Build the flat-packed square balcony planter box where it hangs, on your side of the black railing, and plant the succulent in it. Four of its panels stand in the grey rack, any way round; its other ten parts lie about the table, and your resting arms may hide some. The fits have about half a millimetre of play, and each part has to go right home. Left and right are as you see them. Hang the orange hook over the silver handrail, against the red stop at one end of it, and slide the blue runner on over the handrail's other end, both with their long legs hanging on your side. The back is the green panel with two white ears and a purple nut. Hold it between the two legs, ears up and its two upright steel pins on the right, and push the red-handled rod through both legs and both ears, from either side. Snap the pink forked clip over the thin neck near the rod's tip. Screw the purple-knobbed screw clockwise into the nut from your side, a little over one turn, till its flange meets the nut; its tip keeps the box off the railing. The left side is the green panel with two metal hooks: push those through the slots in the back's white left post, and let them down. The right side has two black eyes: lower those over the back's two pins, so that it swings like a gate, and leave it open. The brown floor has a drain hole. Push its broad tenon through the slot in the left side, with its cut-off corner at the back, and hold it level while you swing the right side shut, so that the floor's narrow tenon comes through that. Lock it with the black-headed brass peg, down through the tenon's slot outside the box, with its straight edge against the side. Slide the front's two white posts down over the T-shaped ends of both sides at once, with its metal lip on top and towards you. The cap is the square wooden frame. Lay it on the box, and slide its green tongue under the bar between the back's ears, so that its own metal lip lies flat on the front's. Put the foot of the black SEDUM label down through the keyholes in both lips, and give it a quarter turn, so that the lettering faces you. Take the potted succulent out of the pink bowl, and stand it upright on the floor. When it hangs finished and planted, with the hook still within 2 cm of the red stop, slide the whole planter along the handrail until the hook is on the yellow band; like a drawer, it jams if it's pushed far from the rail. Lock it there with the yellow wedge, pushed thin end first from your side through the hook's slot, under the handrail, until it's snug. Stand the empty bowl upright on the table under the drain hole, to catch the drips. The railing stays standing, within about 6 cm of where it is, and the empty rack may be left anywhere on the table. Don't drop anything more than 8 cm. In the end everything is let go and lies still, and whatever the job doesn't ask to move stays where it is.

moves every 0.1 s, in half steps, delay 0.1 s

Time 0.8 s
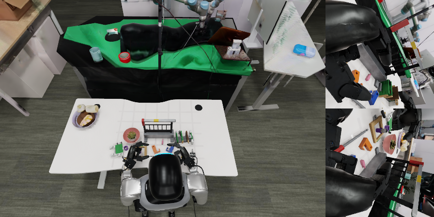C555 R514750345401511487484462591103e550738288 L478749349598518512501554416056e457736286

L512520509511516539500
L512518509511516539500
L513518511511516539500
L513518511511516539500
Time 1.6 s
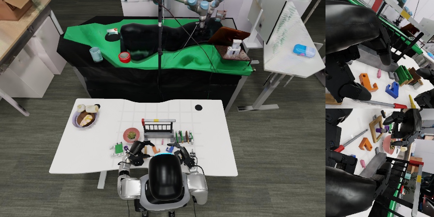C555 R514750345401511487484462591103e550738288 L482756352580560498457553427056e453734294

L510514516513516538500
L510514516513514538500
L510514516513514538500
L510512518513514540500
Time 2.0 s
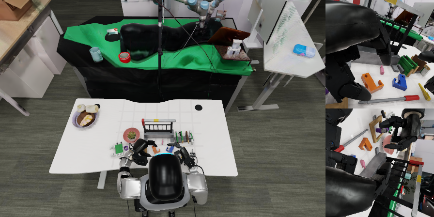C555 R514750345401511487484462591103e550738288 L484759353563578494438545436056e452733297

L510510518513514540500
L510510518513514538500
L510512518513516538500
L512512518513516538500
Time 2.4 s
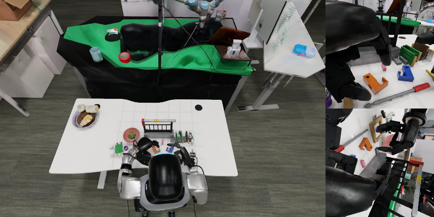C555 R514750345401511487484462591103e550738288 L487762355539592494421530447056e453732300

L514512517513516538500
L512510518512514534500
L510506518511512530500
L508504517510508524500
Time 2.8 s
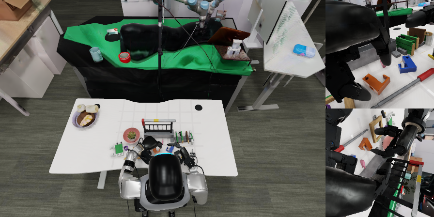C555 R514750345401511487484462591103e550738288 L489765357520598496412516456056e454731303

L508502517509508522500
L510502516511508522500
L510502516511510522500
L506498515508506515500
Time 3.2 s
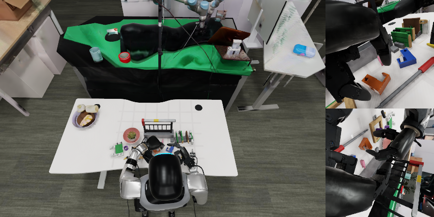C555 R514750345401511487484462591103e550738288 L490768358502600500407502464056e455731306

L503492514506502507500
L500492510
L500490510
L502490510
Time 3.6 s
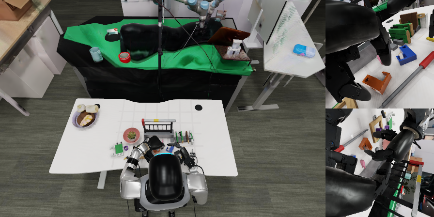C555 R514750345401511487484462591103e550738288 L490768358498600501406499465056e455731307

L502490510
L502492510
L500492508
L499494504
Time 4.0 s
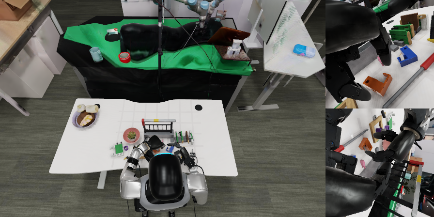C555 R514750345401511487484462591103e550738288 L491767359498600502406499465056e455730307

hold
hold
hold
hold
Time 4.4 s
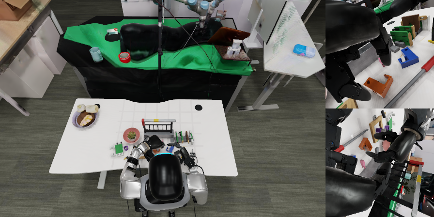C555 R514750345401511487484462591103e550738288 L491767359499600503406500465056e456730307

L502514501
L502526501
L500530500500498500500
L500528498
L500524498
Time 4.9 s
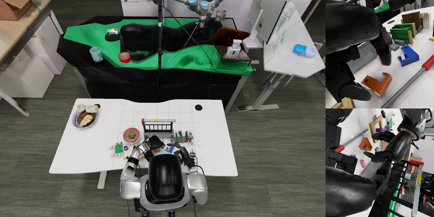C555 R514750345401511487484462591103e550738288 L491770360500600503407501464056e456730307

L499526496
L500518498
L500518498
L500518498
